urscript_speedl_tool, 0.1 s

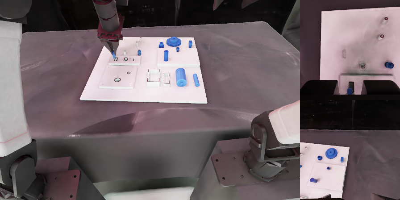R 205 176 496, -7 66 75, 100 0 9, 74. L -141 343 554, -4 90 43, 99 8 -8, 6. Camera 393, -2 73 68, 100 3 0

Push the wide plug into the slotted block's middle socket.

speedl(in_tool([0.000, 0.000, 0.000, 0.00, 0.00, 0.00]), a=5) # right
rq_move(0) # right
speedl(in_tool([-0.005, 0.005, 0.011, 0.00, 0.00, 0.00]), a=5) # left
rq_move(255) # left
